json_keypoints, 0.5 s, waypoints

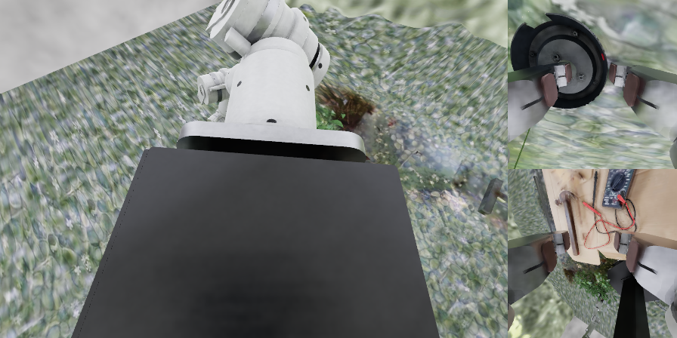R 519 -312 863, 35 30 -89, -68 -57 -46, 101. L -179 786 12, 1 0 -100, -87 50 -1, 88. Base. Head 95 62. Camera -4 64 1236, -4 47 -88, 100 9 0
{"right": {"points": [476.7, -347.9, 969.8, 560.4, -277.7, 891.5, 478.0, -346.1, 835.4]}, "left": {"points": [-180.4, 785.9, 132.1, -226.0, 812.9, 11.6, -132.1, 759.3, 12.6]}, "base": [0.0, 0.0, 0.000], "head": [1.660, 1.081]}

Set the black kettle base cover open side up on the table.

{"right": {"points": [476.8, -347.8, 970.0, 560.3, -277.7, 891.6, 478.1, -345.9, 835.7]}, "left": {"points": [-179.2, 784.4, 131.7, -221.5, 809.7, 11.3, -134.3, 759.2, 12.1]}}
